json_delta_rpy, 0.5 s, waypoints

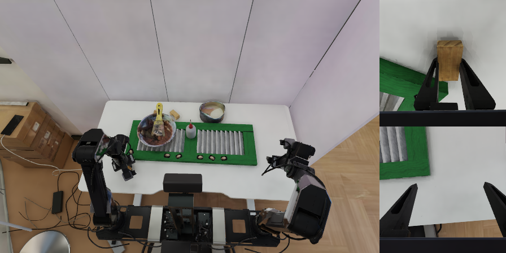R 258 -411 185, 57 -6 -82, -10 -100 0, 97. L 264 330 19, 1 0 -100, -49 87 -1, 29. Camera -117 -37 1054, 53 3 -85, 3 -100 -2

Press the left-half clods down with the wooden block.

{"right": {"position": {"x": -0.2, "y": -0.2, "z": -0.1}, "grip": 1.00}, "left": {"position": {"x": -2.1, "y": 1.4, "z": -3.6}, "rotation": {"roll": 0.0, "pitch": 0.2, "yaw": 0.0}, "grip": 0.47}}
